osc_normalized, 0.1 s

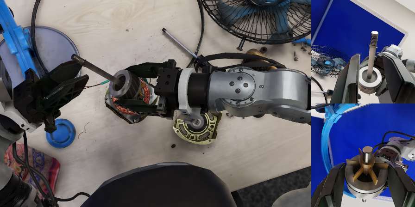R 246 18 204, 36 85 -38, -89 44 14, 44. L 267 72 253, 23 -91 33, -88 -5 48, 27. Camera 113 5 709, 19 -5 -98, -25 -97 0

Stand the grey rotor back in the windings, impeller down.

[0.000, 0.000, 0.000, 0.000, 0.000, 0.000, 0.31, 0.005, -0.012, 0.005, 0.000, 0.000, 0.000, 0.37]
